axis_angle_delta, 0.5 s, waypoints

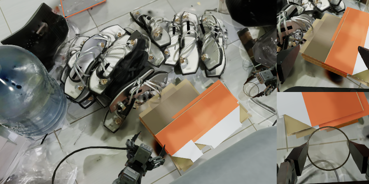R 227 -525 135, 4 45 -89, 100 -9 0, 64. L 231 -56 267, 45 -71 -54, -84 -54 0, 91. Camera 121 60 1191, 29 -16 -94, -48 -88 0

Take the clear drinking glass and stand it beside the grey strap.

right position: -1.0 -0.1 -4.7; rotation: -0.63 0.69 -0.35 0.9; gripper: 5.0
left position: 0.0 0.0 0.0; gripper: 9.2
